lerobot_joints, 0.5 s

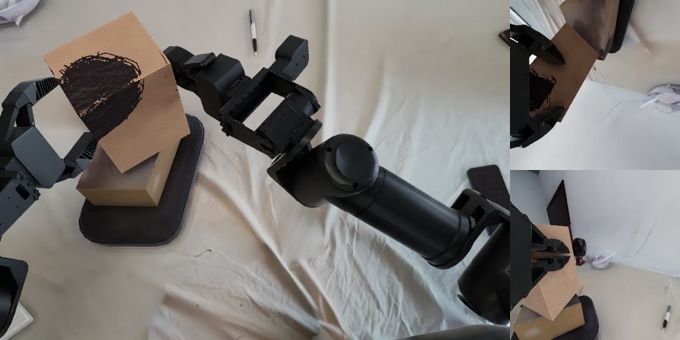R joints -32 -16 46 -103 -122 -13 -31, 584 81 349, 76 60 -25, -24 -9 -97, 5. L joints -4 54 -10 -119 165 -6 27, 544 221 341, 79 -52 -31, 46 18 87, 92. Camera 151 45 904, 37 -9 -92, -23 -97 0
{"right_j1.pos": -32.0, "right_j2.pos": -16.4, "right_j3.pos": 45.8, "right_j4.pos": -102.6, "right_j5.pos": -122.1, "right_j6.pos": -13.4, "right_j7.pos": -31.3, "right_grip.pos": 5, "left_j1.pos": -4.1, "left_j2.pos": 54.4, "left_j3.pos": -10.0, "left_j4.pos": -118.8, "left_j5.pos": 165.2, "left_j6.pos": -5.9, "left_j7.pos": 27.2, "left_grip.pos": 98}

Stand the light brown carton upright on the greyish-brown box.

{"right_j1.pos": -34.0, "right_j2.pos": -13.7, "right_j3.pos": 51.7, "right_j4.pos": -99.0, "right_j5.pos": -122.4, "right_j6.pos": -16.4, "right_j7.pos": -27.9, "right_grip.pos": 5, "left_j1.pos": 0.7, "left_j2.pos": 52.1, "left_j3.pos": -4.1, "left_j4.pos": -114.0, "left_j5.pos": 163.9, "left_j6.pos": 2.4, "left_j7.pos": 28.2, "left_grip.pos": 96}
